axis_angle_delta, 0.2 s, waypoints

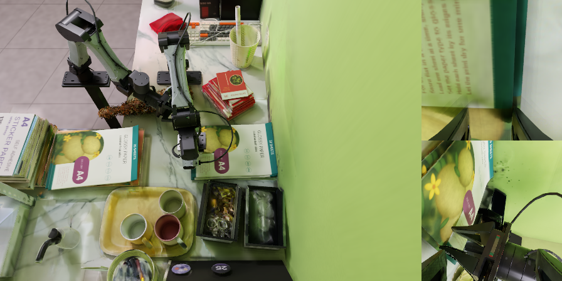R 261 236 109, 46 87 -20, 0 23 97, 71. L 374 293 29, 0 15 -99, 1 -99 -15, 35. Camera 828 345 1014, -45 0 -89, 0 100 0

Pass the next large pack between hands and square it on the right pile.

right rotation: -0.38 0.92 0.00 0.1; gripper: 7.1
left position: 1.0 2.4 3.3; rotation: 0.83 -0.54 0.11 4.2; gripper: 3.4
